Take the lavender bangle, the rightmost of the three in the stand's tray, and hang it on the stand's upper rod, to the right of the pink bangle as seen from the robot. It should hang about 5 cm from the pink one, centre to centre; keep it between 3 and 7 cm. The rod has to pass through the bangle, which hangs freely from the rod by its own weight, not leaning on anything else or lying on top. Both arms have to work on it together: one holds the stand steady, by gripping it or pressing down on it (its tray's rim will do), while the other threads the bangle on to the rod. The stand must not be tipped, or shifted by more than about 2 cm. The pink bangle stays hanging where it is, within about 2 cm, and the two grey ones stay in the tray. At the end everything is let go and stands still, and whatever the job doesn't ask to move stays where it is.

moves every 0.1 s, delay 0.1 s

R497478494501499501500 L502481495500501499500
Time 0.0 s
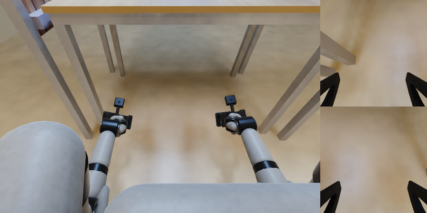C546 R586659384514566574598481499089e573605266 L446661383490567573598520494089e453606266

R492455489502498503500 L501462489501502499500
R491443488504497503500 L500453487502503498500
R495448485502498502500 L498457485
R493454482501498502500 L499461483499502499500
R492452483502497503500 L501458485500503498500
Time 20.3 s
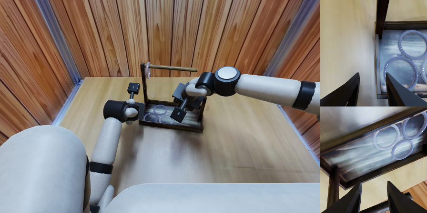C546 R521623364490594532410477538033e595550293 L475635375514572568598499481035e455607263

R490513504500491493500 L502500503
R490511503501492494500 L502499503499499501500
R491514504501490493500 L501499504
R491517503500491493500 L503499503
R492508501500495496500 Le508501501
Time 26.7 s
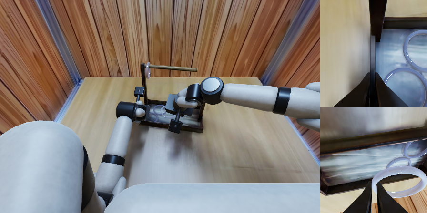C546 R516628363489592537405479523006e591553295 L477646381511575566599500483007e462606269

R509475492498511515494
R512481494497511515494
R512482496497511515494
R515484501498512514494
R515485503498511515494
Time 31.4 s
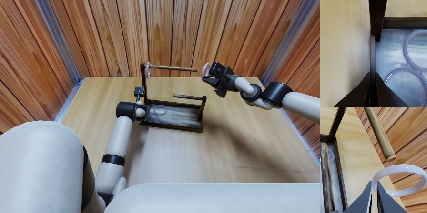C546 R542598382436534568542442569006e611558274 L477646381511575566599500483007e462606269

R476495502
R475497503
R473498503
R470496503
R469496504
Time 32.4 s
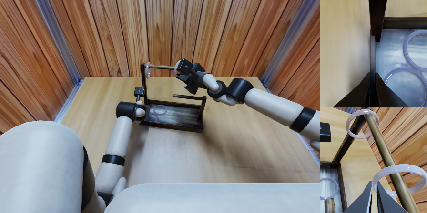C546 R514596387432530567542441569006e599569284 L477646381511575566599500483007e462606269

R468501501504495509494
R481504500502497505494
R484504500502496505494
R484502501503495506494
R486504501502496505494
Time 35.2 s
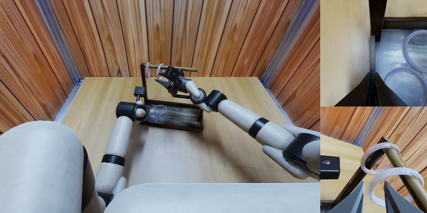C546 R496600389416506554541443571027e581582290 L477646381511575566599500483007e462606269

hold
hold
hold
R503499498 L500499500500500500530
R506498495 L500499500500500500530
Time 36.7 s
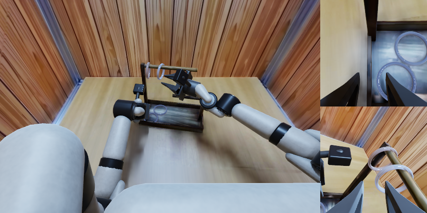C546 R502596379416506553540442571028e593580283 L478639377512574567598499482035e461608266

R507497488 L495489487
R506498491 L497491489
R505499492 L497493490
R505499493 L496494491
R504499494 L496495492
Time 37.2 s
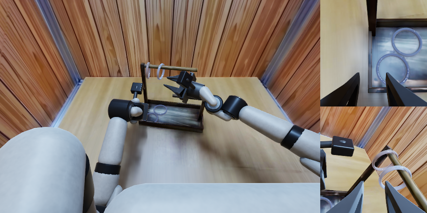C546 R505594373416506553540442571028e598577279 L477633371512574566598499483035e460609262

R504499495 L497495493
R503499494 L497495493
R504499494 L496495493
R503499496 L497497493
R503500499 L498499495
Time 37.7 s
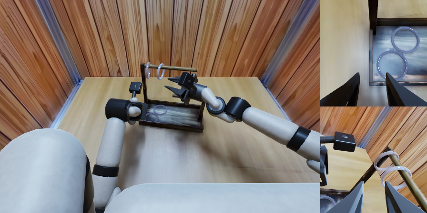C546 R505593371416506553540442571028e600576278 L476631369512574567598499483035e459609261

R502501500 L498500497
R502501499 L498500498
R502501499 L498500498
L498499498
hold
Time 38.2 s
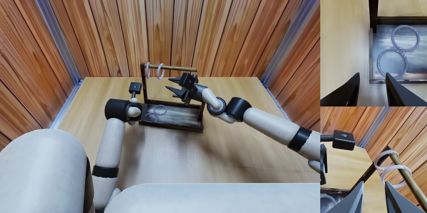C546 R506593370416506554541442571028e600576277 L476631369512574566599499483035e459609261

hold
hold
hold
hold
hold
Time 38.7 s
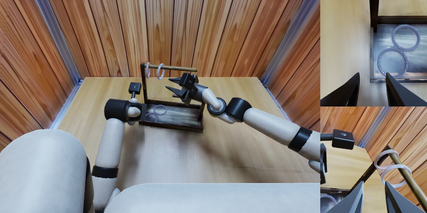C546 R506593370416506554541442571028e600576277 L476631368512574566599499483035e459609261

hold
hold
hold
hold
hold
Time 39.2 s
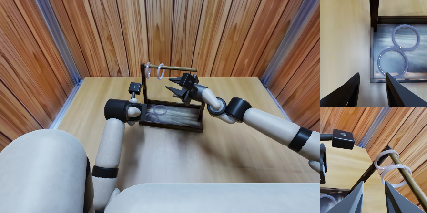C546 R506593370416506554541442571028e600576277 L476631368512574566599500483035e459609261

hold
hold
hold
hold
hold
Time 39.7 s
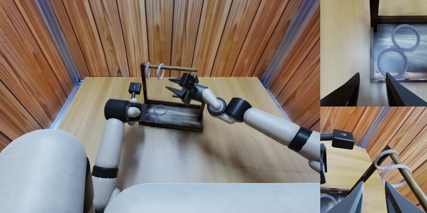C546 R506593370416506554541442571028e600576277 L476631368512574566599500483035e459609261

done
